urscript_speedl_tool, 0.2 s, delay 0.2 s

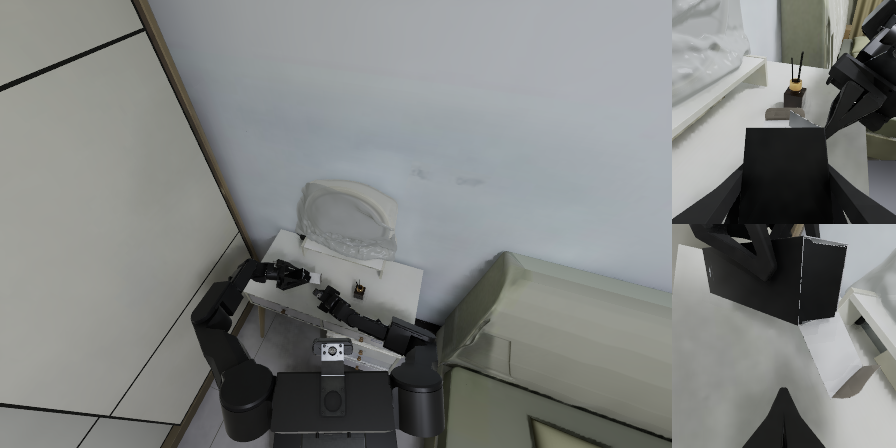R -87 1108 521, -62 39 68, 57 -37 73, 0. L -170 1062 570, 97 23 1, 1 0 -100, 50. Camera 1206, 0 78 63, 100 1 0

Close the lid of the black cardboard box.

speedl(in_tool([0.138, 0.048, -0.010, 0.01, 0.02, 0.03]), a=5) # right
rq_move(255) # right
speedl(in_tool([0.000, 0.000, 0.000, 0.00, 0.00, 0.00]), a=5) # left
rq_move(136) # left
